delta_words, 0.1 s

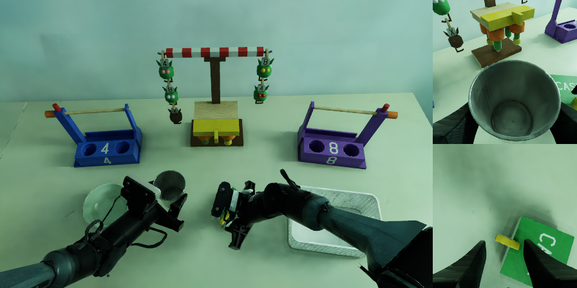R 18 702 250, -46 88 15, 28 -1 96, 46. L -123 632 292, 46 45 76, 85 2 -53, 71. Camera 766, -1 83 56, 100 2 0

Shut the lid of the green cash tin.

R right 2 up 19 away 13 tipaway 4 ccw 10 tipright 3 open 42 L right 0 close 19
